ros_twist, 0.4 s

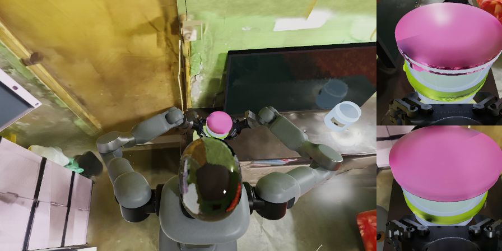R 470 -166 120, 8 70 -71, 99 -11 0, 102. L 471 -87 122, 6 -71 -71, -100 -9 1, 102. Camera -121 40 1343, 46 1 -89, -2 -100 -2

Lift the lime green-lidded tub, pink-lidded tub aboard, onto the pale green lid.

right_twist: {linear: {x: -0.015, y: 0.145, z: -0.017}, angular: {x: 0.01, y: 0.00, z: 0.00}}
right_gripper: {position: 0.102}
left_twist: {linear: {x: -0.015, y: 0.146, z: -0.018}, angular: {x: 0.00, y: 0.00, z: 0.00}}
left_gripper: {position: 0.102}
